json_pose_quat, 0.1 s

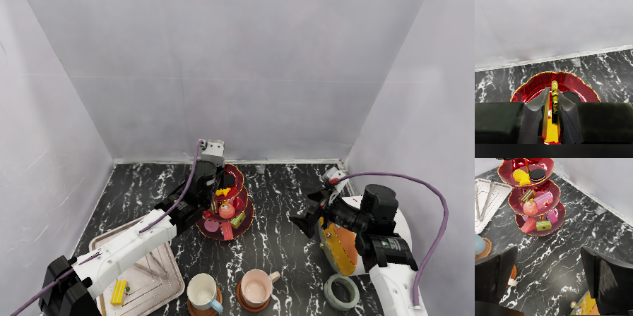R 315 -215 295, 66 71 -24, 74 -68 0, 93. L 454 24 297, 96 -19 -19, -19 -98 1, 5. Camera -52 -33 857, 70 0 -71, 0 -100 0
{"right": {"position": [0.315, -0.215, 0.295], "rotation": [0.248, -0.722, -0.316, -0.563], "gripper": 0.093}, "left": {"position": [0.454, 0.024, 0.297], "rotation": [0.067, 0.768, -0.071, 0.632], "gripper": 0.005}}

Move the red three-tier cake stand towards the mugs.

{"right": {"position": [0.316, -0.215, 0.295], "gripper": 0.094}, "left": {"position": [0.471, 0.018, 0.288], "rotation": [0.059, 0.763, -0.071, 0.640], "gripper": 0.000}}
